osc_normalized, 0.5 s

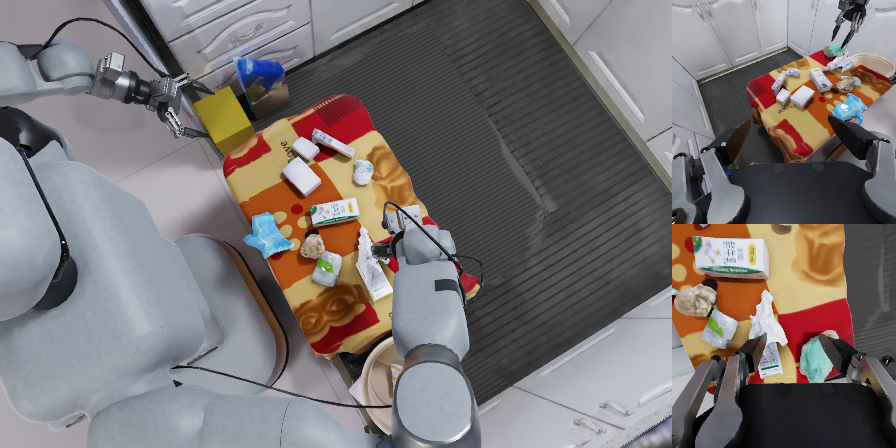R 472 -127 628, 5 17 -98, 97 -26 0, 73. L 252 330 728, 65 -43 -62, -55 -83 0, 100. Camera 269 -211 1700, 10 18 -98, 87 -50 0

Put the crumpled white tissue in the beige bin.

[-0.143, 0.133, -0.016, -0.004, 0.003, -0.056, -0.44, 0.000, 0.000, 0.000, 0.000, 0.000, 0.000, -1.00]
